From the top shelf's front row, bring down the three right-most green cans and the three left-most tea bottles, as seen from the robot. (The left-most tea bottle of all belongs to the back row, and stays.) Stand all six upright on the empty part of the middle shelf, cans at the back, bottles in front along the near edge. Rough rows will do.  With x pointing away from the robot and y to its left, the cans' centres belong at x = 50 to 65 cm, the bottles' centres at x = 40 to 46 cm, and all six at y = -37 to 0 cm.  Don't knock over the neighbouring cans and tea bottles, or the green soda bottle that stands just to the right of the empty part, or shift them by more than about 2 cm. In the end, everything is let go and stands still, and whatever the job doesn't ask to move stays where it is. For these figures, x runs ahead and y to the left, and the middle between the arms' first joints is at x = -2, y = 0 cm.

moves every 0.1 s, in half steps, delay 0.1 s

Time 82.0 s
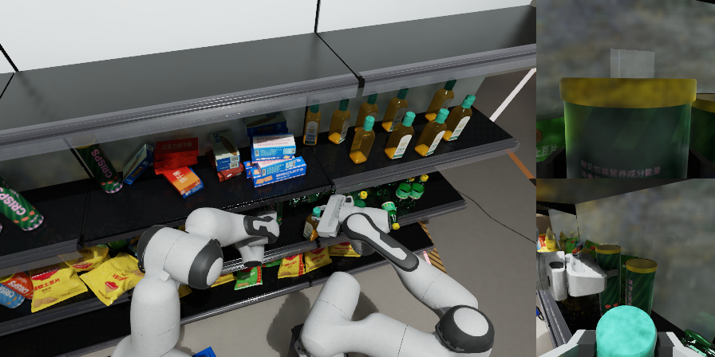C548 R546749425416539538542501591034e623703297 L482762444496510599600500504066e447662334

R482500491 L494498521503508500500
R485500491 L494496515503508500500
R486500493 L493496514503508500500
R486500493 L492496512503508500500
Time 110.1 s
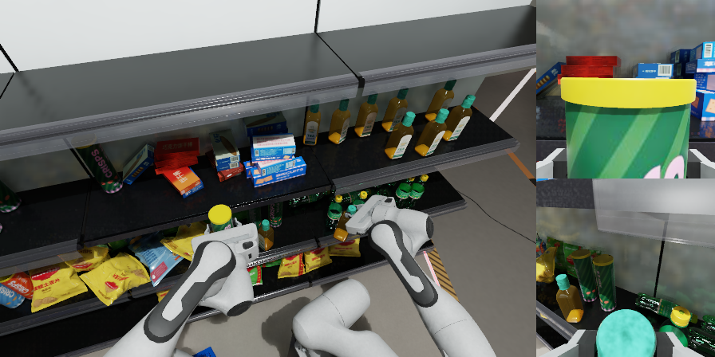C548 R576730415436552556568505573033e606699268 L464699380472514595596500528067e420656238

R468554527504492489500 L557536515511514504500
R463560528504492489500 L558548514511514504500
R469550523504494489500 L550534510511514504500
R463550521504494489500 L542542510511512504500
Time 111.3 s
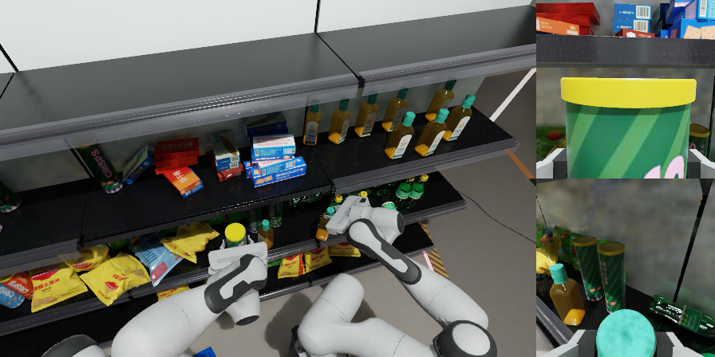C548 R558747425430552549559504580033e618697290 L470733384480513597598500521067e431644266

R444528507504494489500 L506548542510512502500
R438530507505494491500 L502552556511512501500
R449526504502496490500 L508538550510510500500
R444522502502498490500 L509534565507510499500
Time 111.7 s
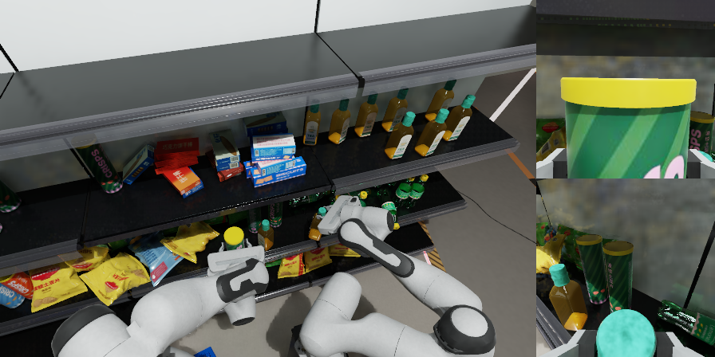C548 R551750426429552547557504582033e620695296 L467742387481512597598501519067e435643277

R442520502502498490500 L510526578507510499500
R432518499504498492500e500464562 L505524591509510498500
R445518496504498492500e498470551 L505516579509510498500
R442516496502498493500 L503512586509510498500
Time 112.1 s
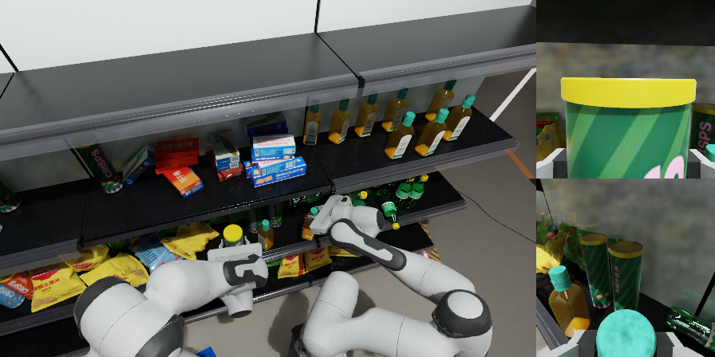C548 R542752427428553546555503583033e621693304 L464748396482513597598501519067e437643291

R441516497502498493500 L503506591510510500500
R433514498502498493500 L502502602510510500500
R445514496504498492500 L504494587510510500500
R442516496504498492500 L504496590510510500500
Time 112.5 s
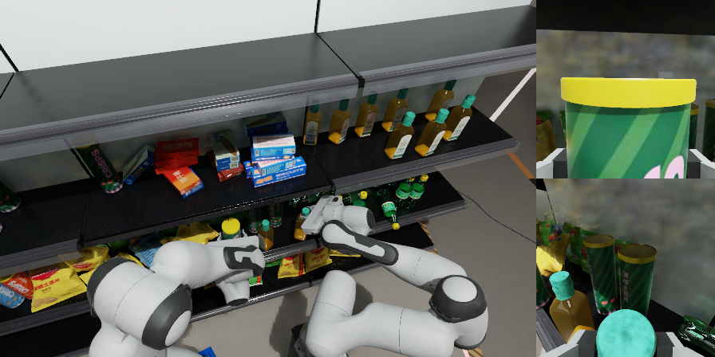C548 R534753428427552544553503584033e621690313 L461753407482513597598501518067e437645303

R442518496504498492500 L504494593510510500500
R437520495502498493500 L502494602510510500500
R448516494502500493500 L506490586510510500500
R448518494502500493500 L505496591509510498500
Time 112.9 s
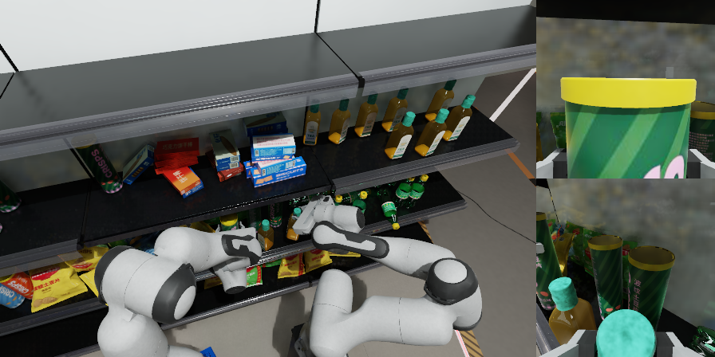C548 R525755428426552543552503585033e620687323 L457755418481512597598501519067e436648313

R452520493502500493500 L507500590509512498500
R454522494502500493500 L507500593509512498500
R464520494502500493500 L509496580507512499500
R471522493502500493500 L513498569507510499500
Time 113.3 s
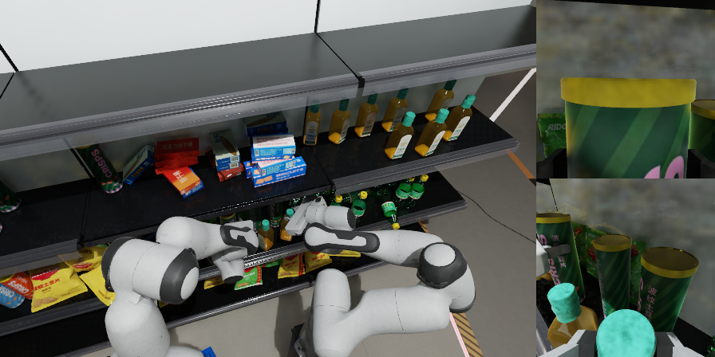C548 R518757428426553542551502586033e618685332 L454759428481512597598501519067e435652322

R479522497502500493500 L518498560507512499500
R485524497 L522496552507512499500
R489520499 L523494546507512499500
R493516501 L522486539509512498500
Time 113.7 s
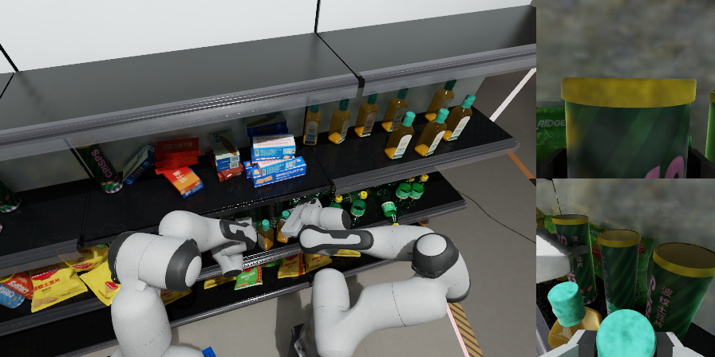C548 R515760428426554541550502586033e616684337 L453763433481513597598501519067e435655328

R496516501503502495500 L524484532510512500500
R498518501503502495500 L526482525510512500500
R501518502503502495500 L526480522510512500500
R501518502503502495500 L528480521510512500500
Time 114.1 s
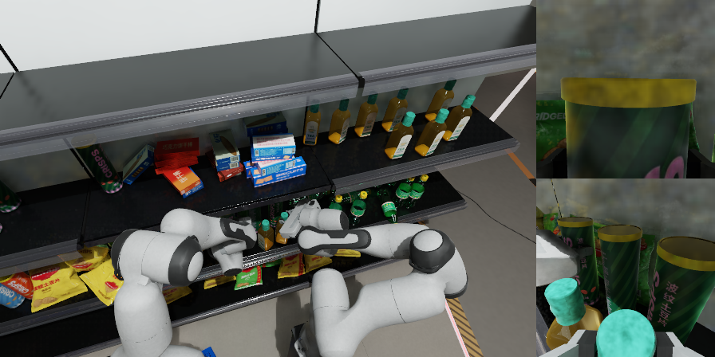C548 R514762428426554541551503586033e616684340 L452766434481513597598501520067e435657330

R501518502506500495500 L528482521510512500500
R500516500506500495500 L528484521510512500500
R500512500506500495500 L528486521510512500500e515506506
R500508500506500495500 L527486520510512500500e517506504
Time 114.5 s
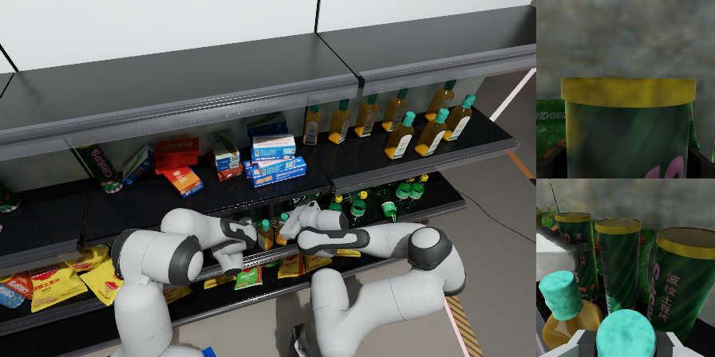C548 R514764428427554541551504586033e615685342 L452766434481513597598501519067e435657330

R500504500506500495500 L529486520510512500500
R500502500506500495500 L531486519510514500500
R500502500506500495500 L531488519510512500500
R502502499506500495500 L530488517510512500500
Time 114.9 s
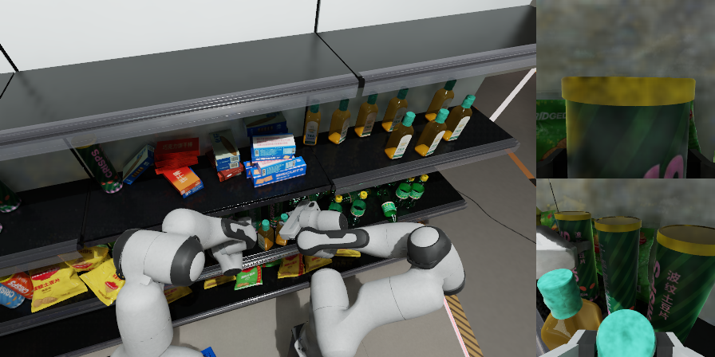C548 R514765428427554542551503586033e615684342 L452766435482512598598501518067e436658331

R502502499506498495500 L528488516507510499500
R500502497 L525488511506508501500
R500502497 L515488506504504499500
R500500497 L506488501
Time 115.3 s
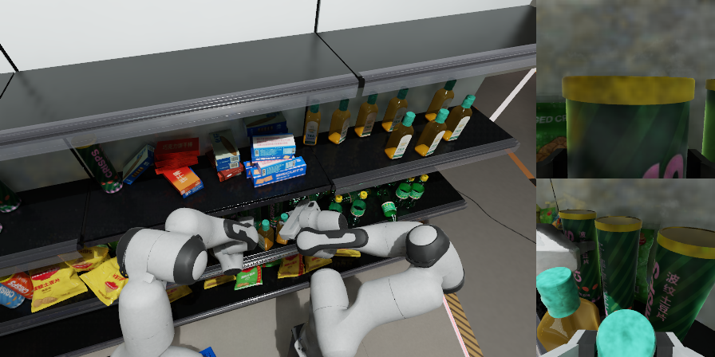C548 R515765428428554543551500586033e615684343 L456766437486510599599500514067e437658332

R499500496 L497488500
R499500496 L493488498
R499500496 L493490498
R499500496 L496490498
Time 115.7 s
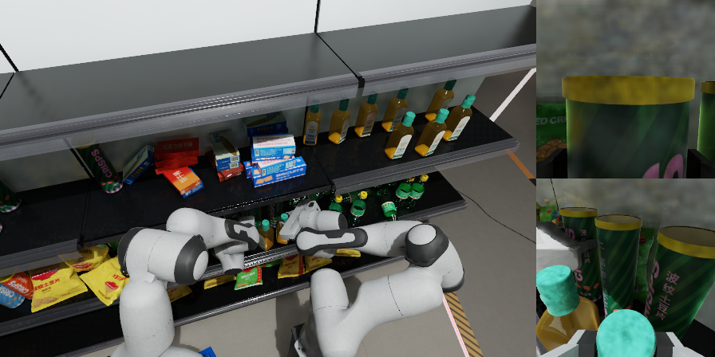C548 R515765428428555543551500586033e614683343 L456766437486509599599500514067e437659332

R499500496 L497490497
L497492497
L499492496
L499492496
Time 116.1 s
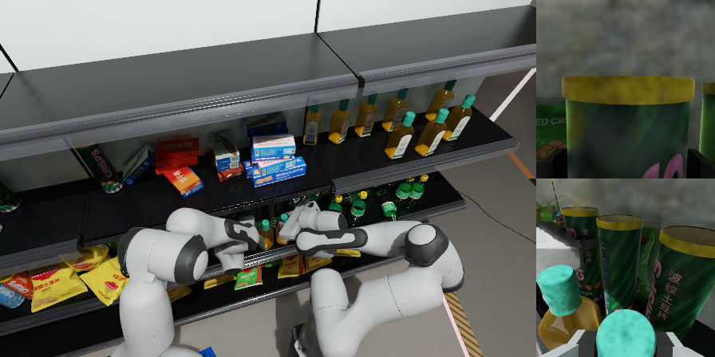C548 R514765428428555543551500586033e614683343 L456765437486509599599500514067e437659332

L499492496
L499494496
L498498494
L498500494
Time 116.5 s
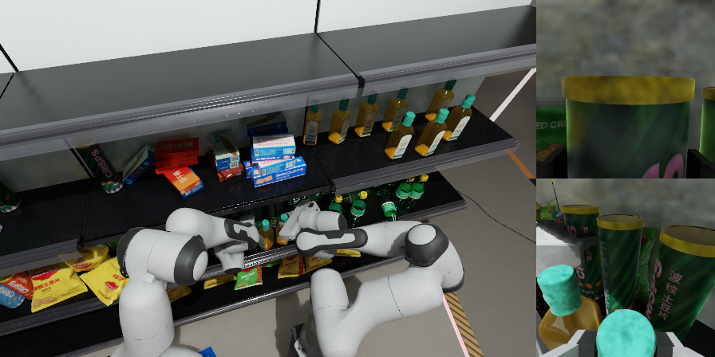C548 R514765428428555543551500586033e614683343 L456764438486508599599500514067e437658332

L498502494
L498502494
L498502494
hold
hold
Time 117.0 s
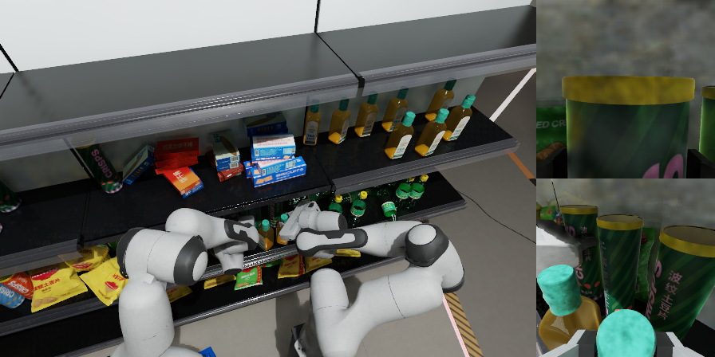C548 R515765428428555543551500586033e614683343 L456765437486508599599500514067e437658331

hold
hold
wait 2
R498498501498500501534 L501500502498500501514
R498498501498500501534 L501500502498500501512
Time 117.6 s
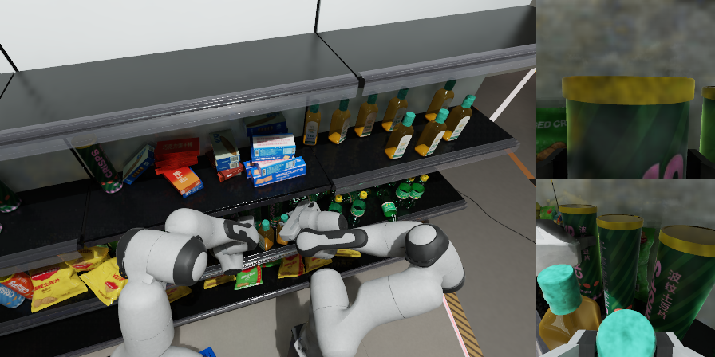C548 R515765428428555543551500586043e614683343 L456764437486509599599500514068e437658331

R498498501498500501524 L501500502498500501510
hold
L500504500
L500506500
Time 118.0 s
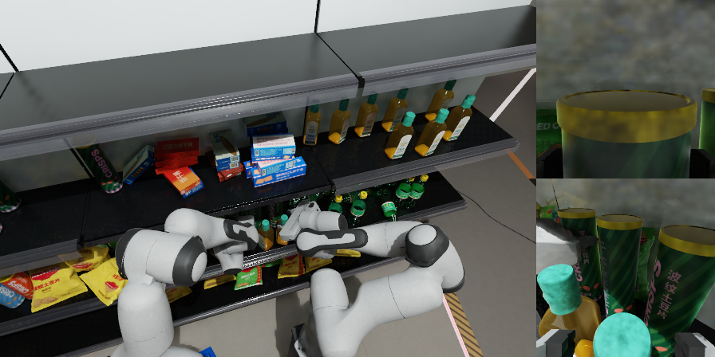C548 R515765428428555543551500586066e614683343 L456764437486509599599500514077e437658331

L500504500
L500504500
L500504500
R521488491 L503500482
R543478483 L505496462
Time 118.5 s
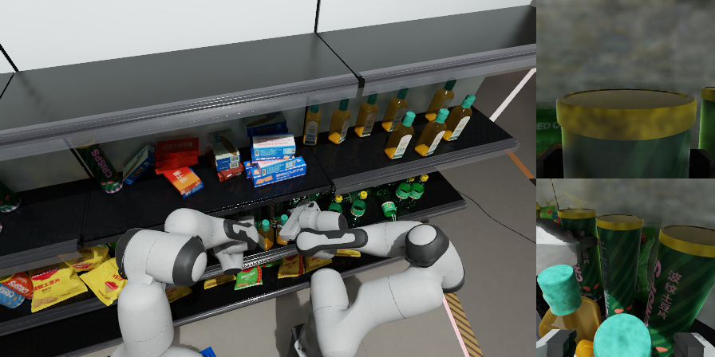C548 R515765428428555542551500586066e615683340 L456764436486509599599500514077e437657330

R569470477 L507490440
R585464474501502502500 L506482422499500498500
R591462475 L504472414
R564470481505500503500 L500470430
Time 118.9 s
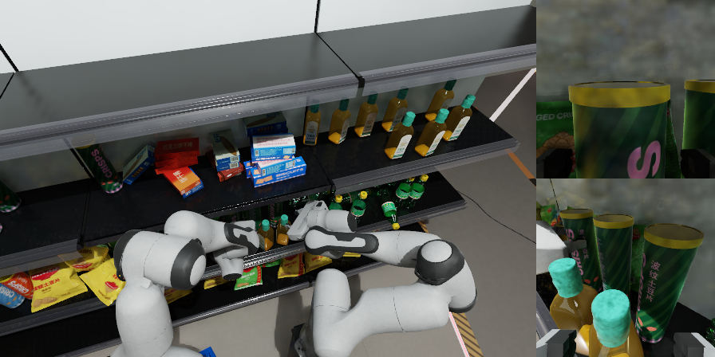C548 R527761425430558542552502585066e618684326 L458765429488512599599501512077e437655327

R561472486508500504500 L498466429502498496500
R562474493507498502500 L499466426500498497500
R571474495 L502466418499498496500
R564476499 L503470428498498494500
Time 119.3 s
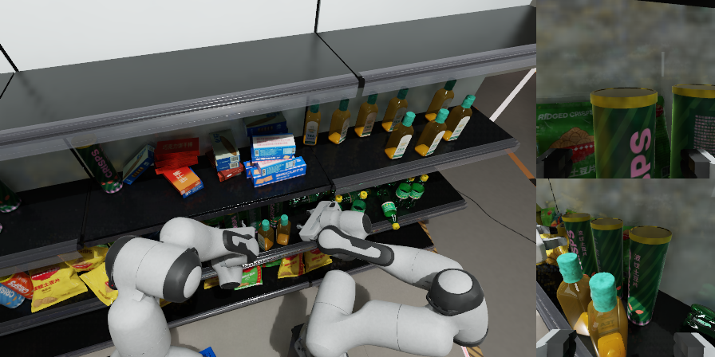C548 R537758423430557542553502585066e620688309 L458762419489513598599502511077e437651319

R573478507504500499500 L504466427495500494500
R580480512 L503462425492502494500
R588480516503500497500e506558441 L503458419492502494500
R575484516e507552455 L502460431495500494500
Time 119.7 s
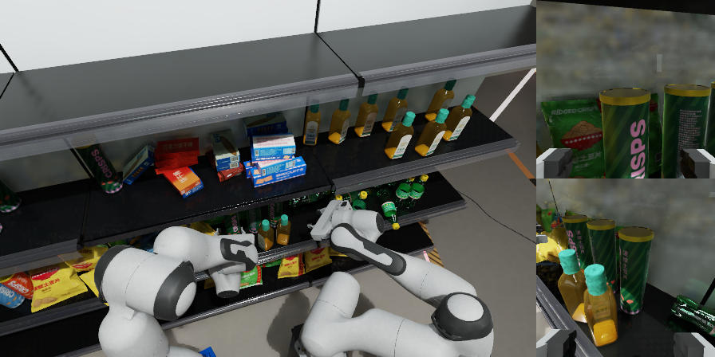C548 R549755423430557543554502584066e619693298 L458759410491519598600503508077e436647309

R578484516 L501458435495500494500
R579486518502500499500 L502460439494500492500
R589486520503502497500 L501462442492502494500
R576490517 L502466452495500494500
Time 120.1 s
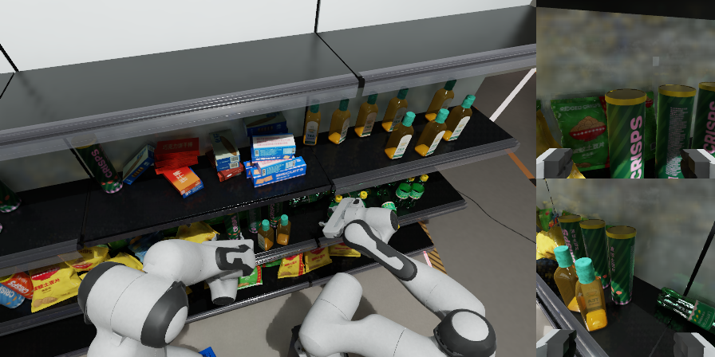C548 R561752424431558544555501584066e619697291 L458755401494524597600502506077e435643297

R578486516500502497500 L503468459496500495500
R580482515500502497500 L504472463496500495500
R588476516500504497500 L503474466
R575480513 L503476472497498497500
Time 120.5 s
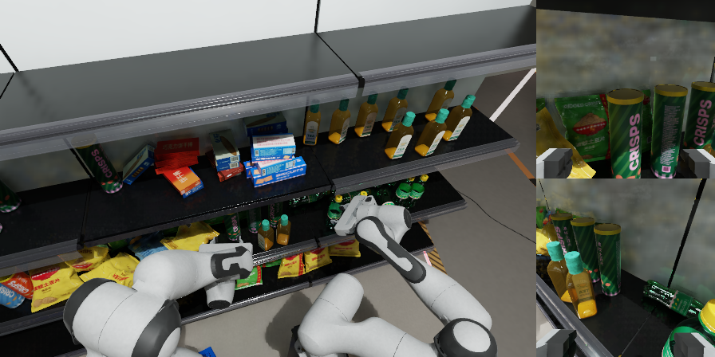C548 R573750425434559545557500582066e618699287 L458752397496527596600501504077e434642289

R576476510501506502500 L502480480
R576470507501508502500 L503484487
R582462505501512502500 L504488492
R569468505501510502500 L503490495
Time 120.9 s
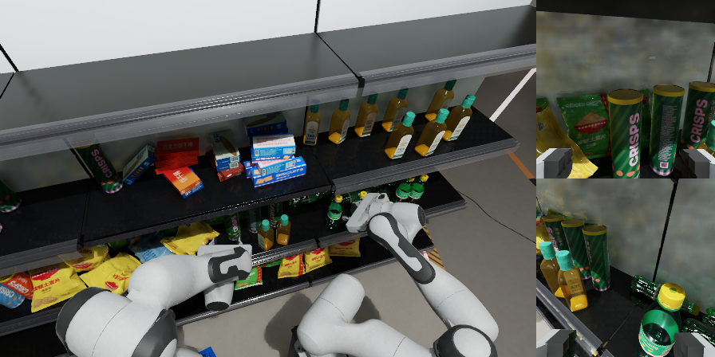C548 R584745426436559549561500579066e616699284 L458751395496528596600501504077e433642285

R568462501501512502500 L503492495
R566456498500514503500 L503490495
R570446494500518503500 L500492497
R559454496500516503500 L499494498
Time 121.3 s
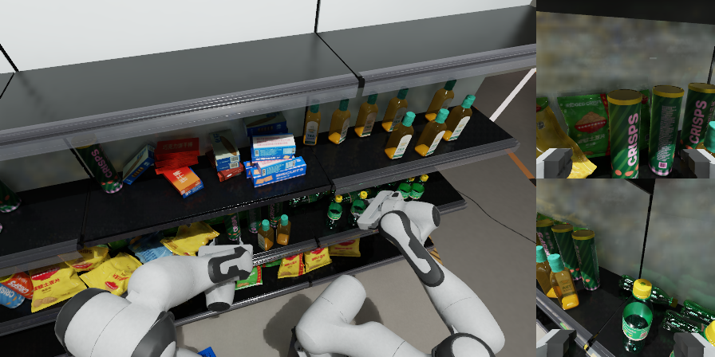C548 R594738425440559554566499575066e614699280 L459750394495528596600500505077e433642285

R555448491498520504500 L497498500
R551442489498522504500
R551432486498526504500
R542444488498522504500
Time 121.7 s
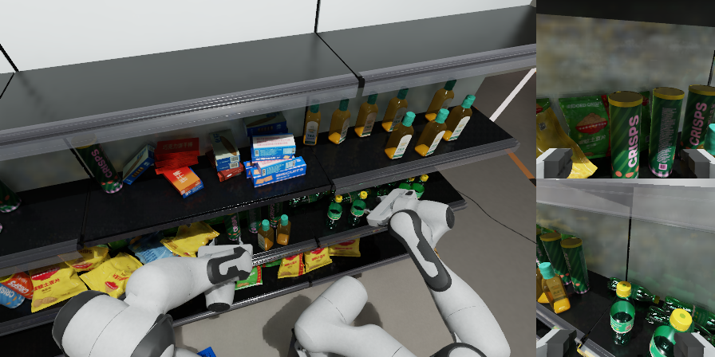C548 R602729423446558561574498567066e610697275 L459750394495528596600500505077e433642284

R539440488498524504500
R538438487499526506500
R538428487499528506500
R532440492499524506500
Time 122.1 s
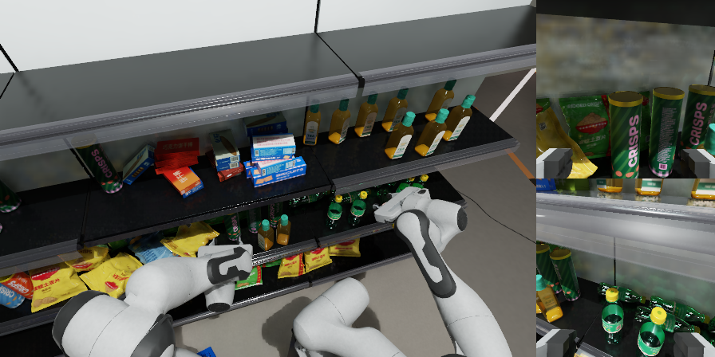C548 R609717419453557568582499557066e605695270 L459750394495528596600500505077e433642284

R533436499500526503500
R534430506500528503500
R537422511500530503500
R531438513498524501500
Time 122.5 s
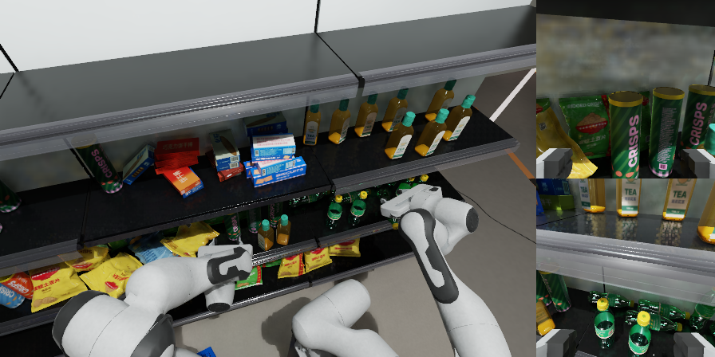C548 R612706418460554574588499548066e602693267 L458750394495528596600500505077e433642284

R532438520496524501500
R534436529496526501500
R538428536494528499500
R534442534493526498500
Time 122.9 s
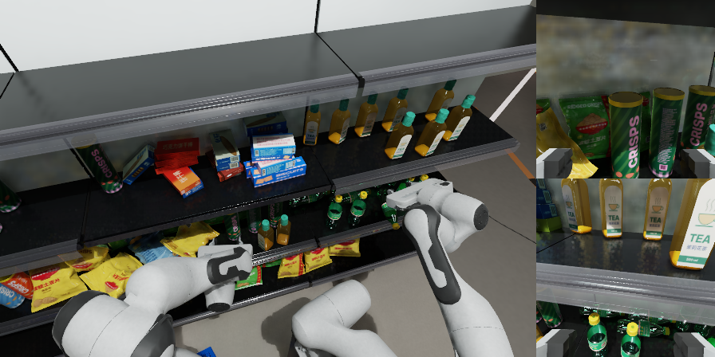C548 R616694418466551579592500539066e600690267 L458749394495528596600500506077e433642284

R533442543492524496500
R532438551490526498500
R534430557490526498500
R529442557492524496500
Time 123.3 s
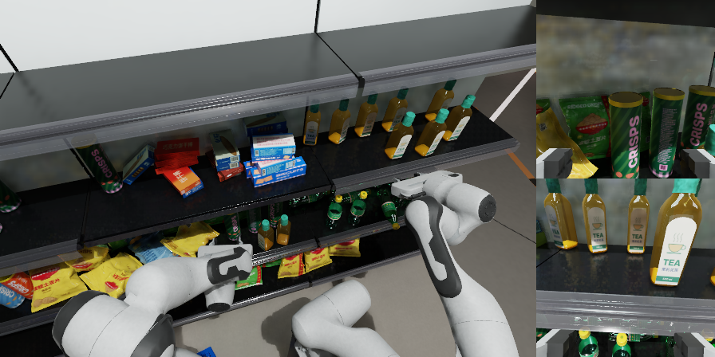C548 R619684421474552582595501530066e598684269 L458749394495528596600500506077e433642284

R527438564492522496500
R526436569493522498500
R527428574493522498500
R525440568495520497500
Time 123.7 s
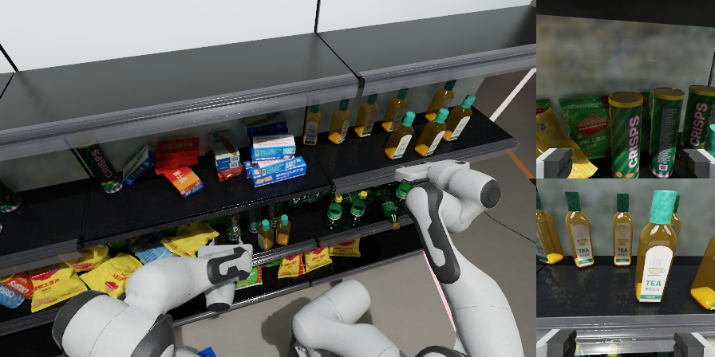C548 R621673426481552583597501522066e596677275 L458749394495528596600500506077e433642284

R523444566495518497500
R521452563495518497500
R520458559496516498500
R517462556496514498500
